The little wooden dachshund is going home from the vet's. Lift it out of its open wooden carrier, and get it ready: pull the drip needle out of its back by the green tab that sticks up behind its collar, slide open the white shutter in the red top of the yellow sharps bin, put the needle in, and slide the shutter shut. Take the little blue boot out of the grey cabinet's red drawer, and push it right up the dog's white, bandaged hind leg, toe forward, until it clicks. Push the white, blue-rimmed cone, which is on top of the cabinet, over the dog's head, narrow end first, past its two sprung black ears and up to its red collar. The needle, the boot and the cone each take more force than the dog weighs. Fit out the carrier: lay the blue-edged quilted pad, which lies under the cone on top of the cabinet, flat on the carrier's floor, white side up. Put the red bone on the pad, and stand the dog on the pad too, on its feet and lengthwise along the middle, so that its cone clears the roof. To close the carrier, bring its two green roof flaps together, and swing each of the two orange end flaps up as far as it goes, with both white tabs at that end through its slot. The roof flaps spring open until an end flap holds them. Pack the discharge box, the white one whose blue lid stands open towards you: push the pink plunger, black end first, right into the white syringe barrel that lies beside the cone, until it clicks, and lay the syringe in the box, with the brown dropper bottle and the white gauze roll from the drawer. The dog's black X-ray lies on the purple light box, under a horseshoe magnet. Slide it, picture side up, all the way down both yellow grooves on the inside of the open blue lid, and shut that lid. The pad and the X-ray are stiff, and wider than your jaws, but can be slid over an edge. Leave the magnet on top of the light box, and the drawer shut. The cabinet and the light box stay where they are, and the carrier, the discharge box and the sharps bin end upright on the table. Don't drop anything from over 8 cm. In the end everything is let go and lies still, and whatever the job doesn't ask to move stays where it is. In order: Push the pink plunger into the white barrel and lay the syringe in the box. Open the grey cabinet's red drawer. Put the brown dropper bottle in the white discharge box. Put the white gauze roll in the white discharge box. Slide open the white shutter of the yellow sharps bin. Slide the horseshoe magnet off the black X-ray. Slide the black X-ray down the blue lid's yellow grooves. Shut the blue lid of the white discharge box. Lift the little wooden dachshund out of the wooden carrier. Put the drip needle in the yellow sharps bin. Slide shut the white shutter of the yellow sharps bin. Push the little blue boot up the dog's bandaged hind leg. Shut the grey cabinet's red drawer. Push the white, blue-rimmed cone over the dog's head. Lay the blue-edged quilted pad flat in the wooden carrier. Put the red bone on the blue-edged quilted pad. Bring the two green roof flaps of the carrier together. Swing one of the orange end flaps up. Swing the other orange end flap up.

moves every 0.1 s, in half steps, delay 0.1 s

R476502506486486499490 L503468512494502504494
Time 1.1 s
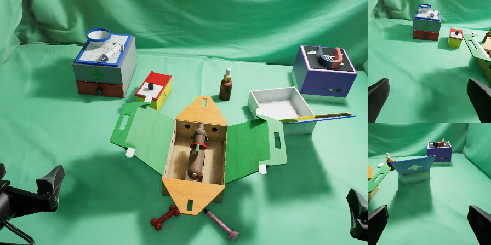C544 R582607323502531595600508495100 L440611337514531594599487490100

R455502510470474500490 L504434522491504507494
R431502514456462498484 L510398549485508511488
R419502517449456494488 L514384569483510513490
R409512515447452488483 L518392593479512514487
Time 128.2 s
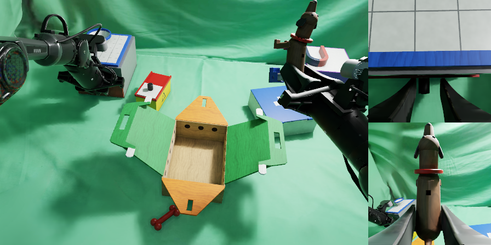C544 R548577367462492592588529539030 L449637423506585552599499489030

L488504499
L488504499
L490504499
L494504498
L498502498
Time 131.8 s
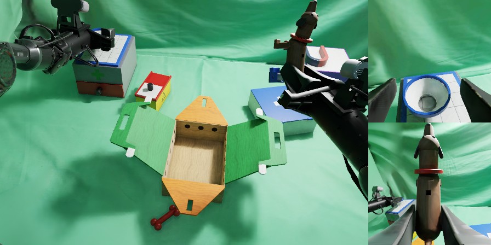C544 R548577367462492592588529539030 L447609452527521594596500472082

L515536537
L512532529
L512528525
L509518513
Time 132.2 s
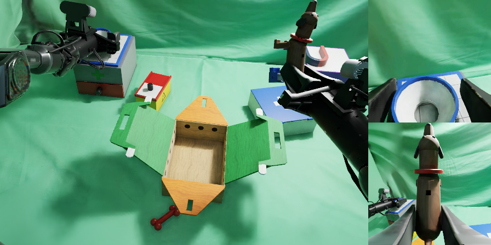C544 R548577367462492592588529539030 L449614458527521594596500472082

L506510505
L504506502
L504504502
L504504500
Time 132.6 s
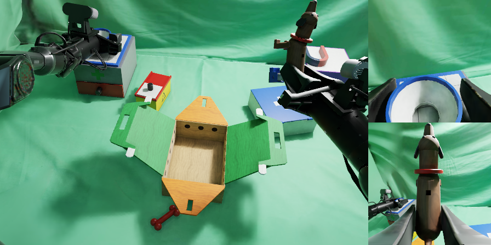C544 R548577367462492592588529539030 L449615458527521594596500472082

L504504500
hold
hold
hold
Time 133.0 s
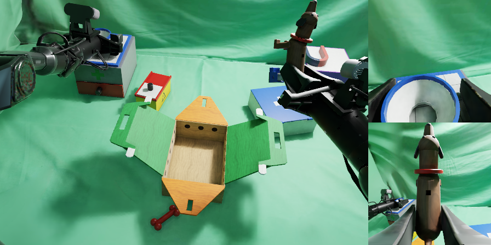C544 R548577367462492592588529539030 L450615458527523594596500473082

hold
L496496496495490506500
L493494491487480513500
L491492487478478520500
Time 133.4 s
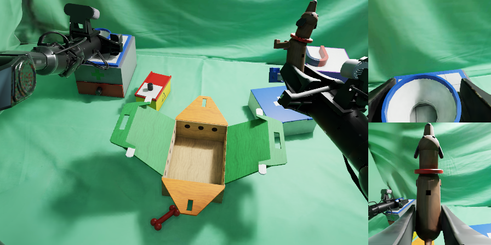C544 R548577367462492592588529539030 L449616458521526594597500478082

L493490483470480521500
L489490483465486517500
L485486483463490513500
L485482483462500507500
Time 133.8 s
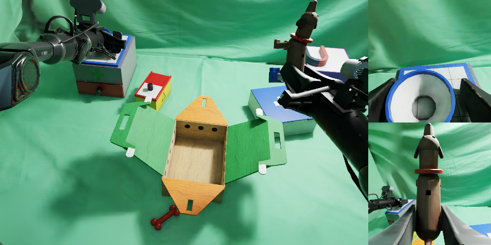C544 R548577367462492592588529539030 L448615456508544589599507488082

L490482481460510501500
L492484479463518495505
L486488481469522494505
L483500487482516495500
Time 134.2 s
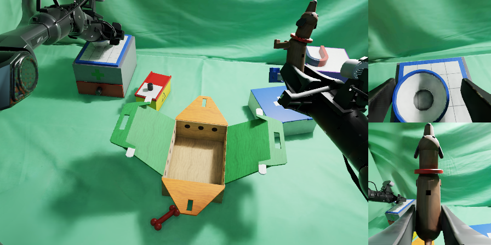C544 R548577367462492592588529539030 L448611453516561578598501479086

L487510493490508499500
L490510497
L494506500
L494502500
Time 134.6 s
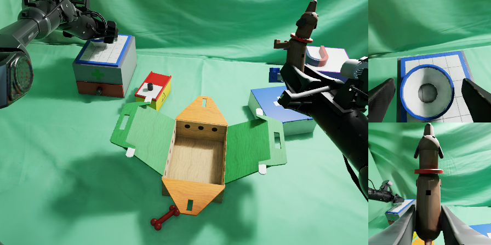C544 R548577367462492592588529539030 L447612452519564575597499476086

L494502500
L494502500
L494502500
L494502500
L496502500
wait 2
L498500500500500502460
L498500500500500502460
L498500500500500502460
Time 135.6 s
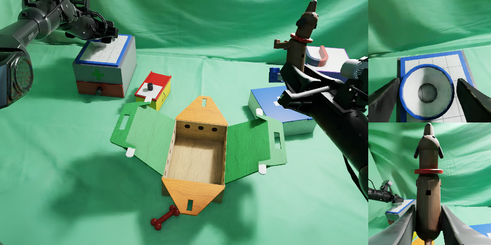C544 R548577367462492592588529539030 L447612452519564574597499476064

L498500500500500500460
L500500500500500500460
L500500500500500500460
R497504512496502480490 L502470498
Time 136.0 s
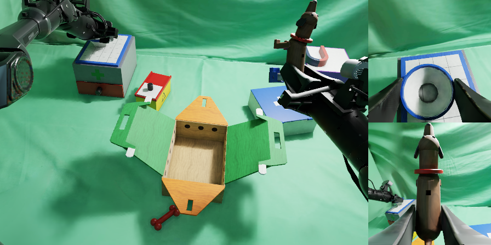C544 R548577367462492592588529539030 L447612452519564574597499476064

R494508523493502460490 L502442498
R490512531489502441490 L524420478493498487490
R493514533488502431490 L545412460486494475490
R495516535488500427490 L577422436475490458490
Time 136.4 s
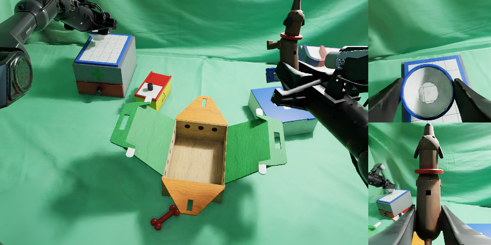C544 R547579372462507592592507537030 L448604450520566572597495478064

R495516533486498425490 L604430423470490450490
R493516533484494425490 L617440414467488444490
R493520533482492423490 L621444412465488441490
R493524533480492423490 L621448410465488439490
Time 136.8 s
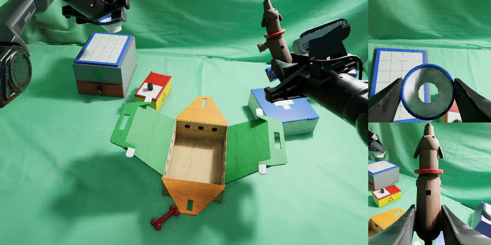C544 R546580377467529590587473541030 L463593438533570563594467488064

R495524533480490423490 L619450410463488441490
R494524531480488425490 L619448408463488441490
R496522530478488428490 L619448408463488441490
R498520524479488438490 L619446408463488441490
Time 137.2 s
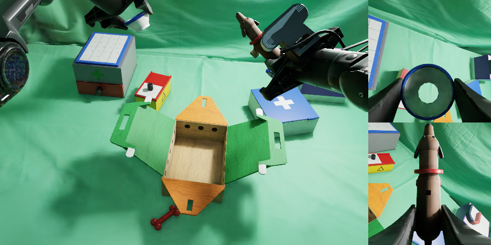C544 R545582383478550584566444551030 L481585425550568554579439505064

R498518520482490449490 L617446408463488441490
R501514510487494467490 L613448413463488443490
R500510504493496483490 L608448417465488445490
R502506500498500494490 L593458434474488454490
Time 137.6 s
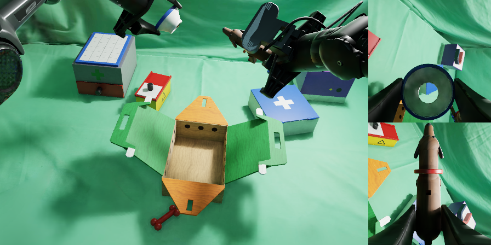C544 R544584386486560578551437558030 L498578412565562545558422524064

L580466445481490463490
L565482463490494477490
L556492471495496486490
L544498478499498492490
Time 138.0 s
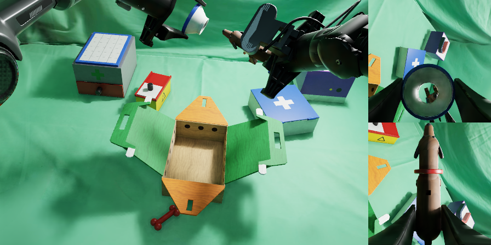C544 R544584386486560579550436558030 L509576405571556543546417533064

L537498481500498494490
L521496488
L511494493
L506492496
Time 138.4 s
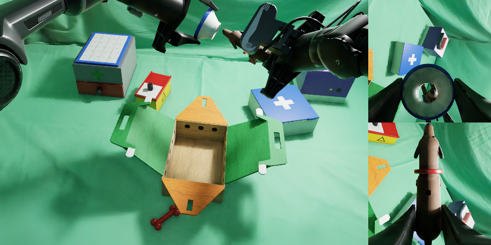C544 R544584386486560579551436558030 L513577403572555542544417534064

L504492496
L506492496
L506492496
L504492496
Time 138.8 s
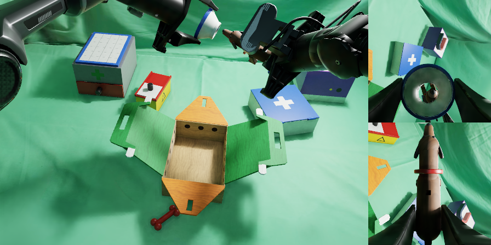C544 R544584386486560579551436558030 L513577403572555543544416533064

L502496498
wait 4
L508500499500504500490
L514500501
L520502498500506500490
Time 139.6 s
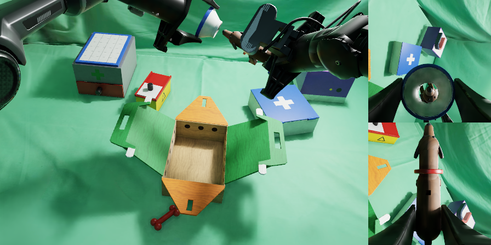C544 R544584386486560578551436558030 L514576403572554543543416533064

L524506494
L523510492
L523510490
L516508497
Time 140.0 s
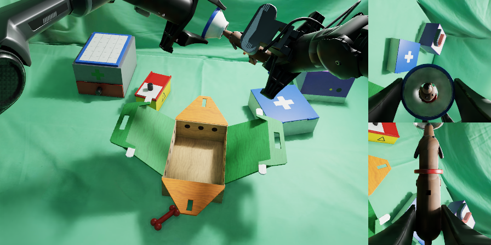C544 R545584386486560578551436558030 L517576402573554542544416532064

L512508497
L508508497
L506506500
L504506500
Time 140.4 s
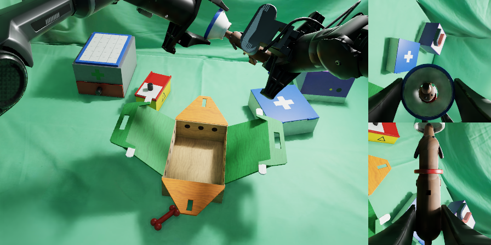C544 R544584386486560578551436558030 L518576401573554542544416531064

L504508500
L504506500
L502504500
hold
hold
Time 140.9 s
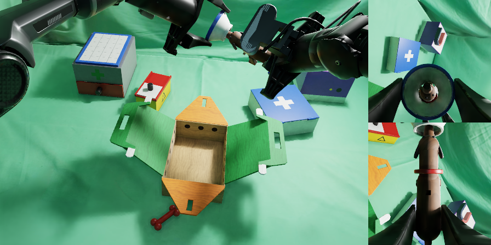C544 R544584386486560578551436558030 L519577401573554541544416532064

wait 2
L504502500
L510504497
L516506495
L520506494
L518508495
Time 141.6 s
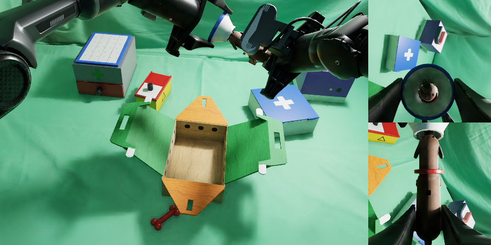C544 R544584386486560578551436558030 L521577400574554541544416532064

L518510495
L512508495
L510506495
L504502498
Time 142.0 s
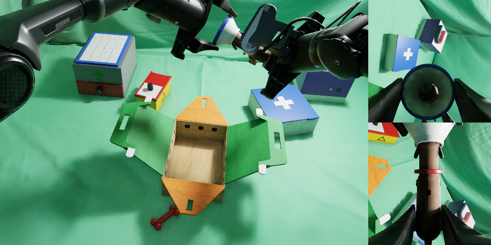C544 R544584386486560578551436558030 L522578400573554541544416532064

hold
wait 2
L508504495
L515506493
L521508490
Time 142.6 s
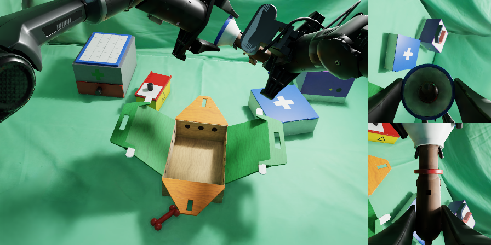C544 R545584386486561578551436558030 L523579400573554542544416532064

L525508486
L527510486
L527510484
L527510484
